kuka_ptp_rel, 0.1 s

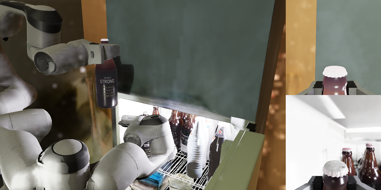R joints 99 -97 -93 -116 156 198 151, 549 -92 245, 60 80 -8, 80 -60 0, 29. L joints -35 -20 -29 -128 83 85 -65, 352 -127 594, 82 57 8, 57 -82 0, 29. Camera 84 -994 684, 43 85 -31, 89 -45 0

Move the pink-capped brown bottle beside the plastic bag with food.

R: PTP_REL {A1 0.04, A2 0.01, A3 0.37, A4 -0.02, A5 0.17, A6 -0.02, A7 0.14}
R: GRIP(0.0)
L: GRIP(0.0)
